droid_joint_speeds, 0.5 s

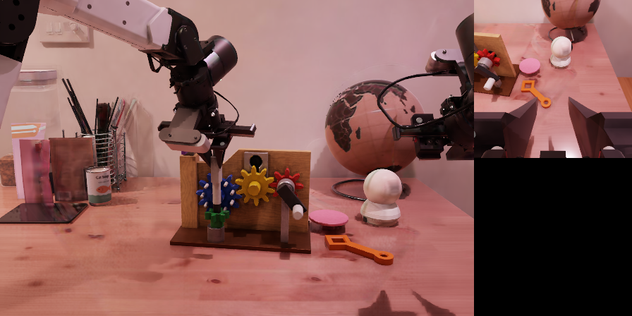R joints 10 33 35 -35 9 5, 245 -284 214, 82 1 -57, 1 -100 0, 37. L joints -37 111 95 -44 -9 166, 410 34 164, 47 -17 -87, -34 -94 0, 16. Camera -338 -16 350, 97 1 -23, 2 -100 0

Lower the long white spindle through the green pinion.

[0.00, 0.00, 0.00, 0.00, 0.00, 0.00, 0.56, 0.02, 0.00, -0.08, 0.08, 0.04, 0.06, 1.00]
